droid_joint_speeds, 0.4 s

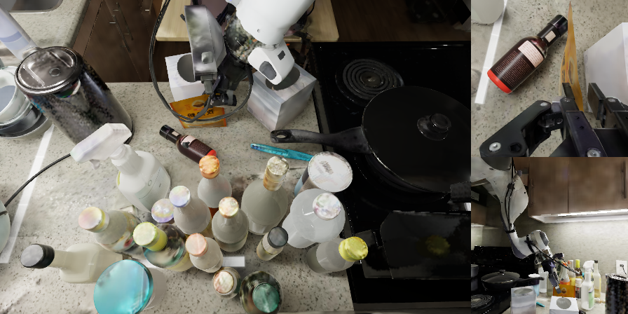R joints 19 17 -23 -121 -29 133 -84, 563 -115 136, -3 -46 -89, -97 -20 13, 23. Camera 936 -54 592, -45 0 -90, 0 100 0

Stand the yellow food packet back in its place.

[-0.16, 0.01, 0.07, 0.08, 0.31, -0.06, -0.33, 0.73]
